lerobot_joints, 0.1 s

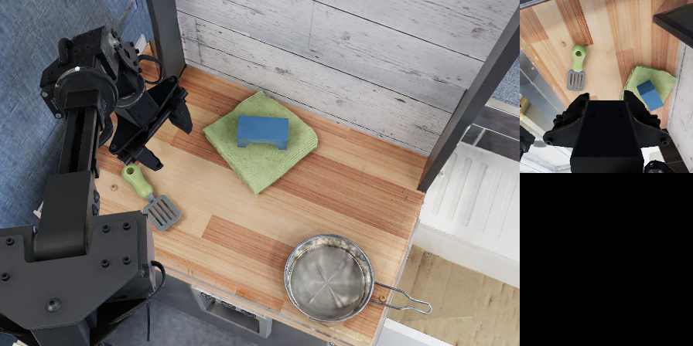R joints 34 19 10 -14 68 -38, 290 146 94, 2 -30 -95, 98 -20 8, 43. Camera 65 -77 770, 32 16 -93, 44 -90 0
{"j1.pos": 33.7, "j2.pos": 18.7, "j3.pos": 10.0, "j4.pos": -14.1, "j5.pos": 68.5, "j6.pos": -38.0, "grip.pos": 88}

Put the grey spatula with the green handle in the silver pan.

{"j1.pos": 34.1, "j2.pos": 16.6, "j3.pos": 16.4, "j4.pos": -7.9, "j5.pos": 60.7, "j6.pos": -34.5, "grip.pos": 90}
